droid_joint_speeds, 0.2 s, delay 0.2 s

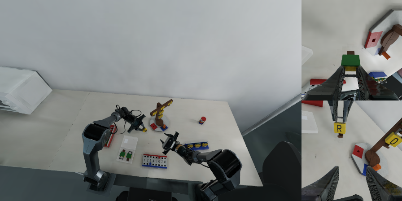R joints 36 100 -20 -9 -46 -25, 283 -62 97, 63 62 -46, 77 -49 40, 47. L joints -6 115 -69 -46 54 -26, 341 101 92, -2 -56 -83, 68 -61 39, 26. Camera -56 18 917, 63 4 -78, 10 -100 2

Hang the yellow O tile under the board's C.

[-1.35, -0.61, 0.37, -1.29, 0.10, 0.76, 0.53, 0.25, -0.17, -0.14, 0.77, 0.21, 0.83, 0.85]
